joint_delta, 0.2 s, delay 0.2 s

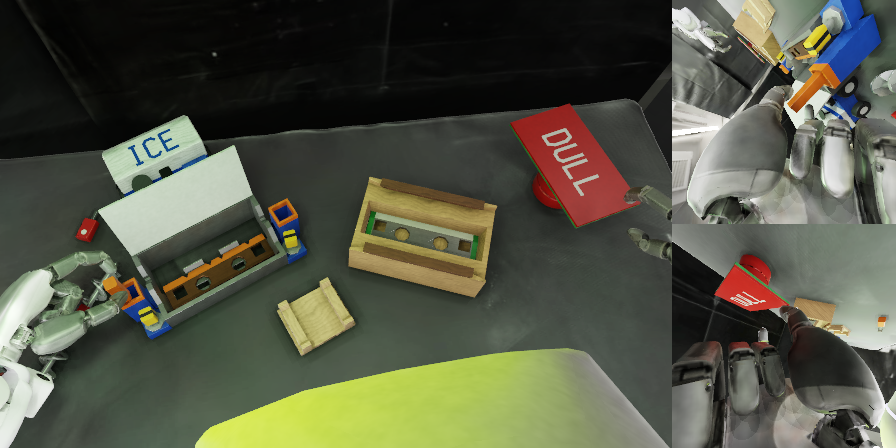R joints -23 -73 90 89 -123 -41 17, 428 -414 137, 64 22 -74, -73 -14 -67, 37, tips -49 -71 200, -47 -118 200, -25 -78 96, -5 -80 91, 14 -87 81. L joints 104 -67 -62 90 -32 -32 35, 453 295 113, 29 -78 -56, 93 35 0, 32, tips -48 74 196, -46 114 196, -26 76 99, -5 79 94, 13 84 83. Camera 167 43 784, 44 -7 -90, -16 -99 0

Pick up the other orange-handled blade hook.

R500500500500500500500501i500500500r500500500 L487505504495503498509503i500499500r500500500
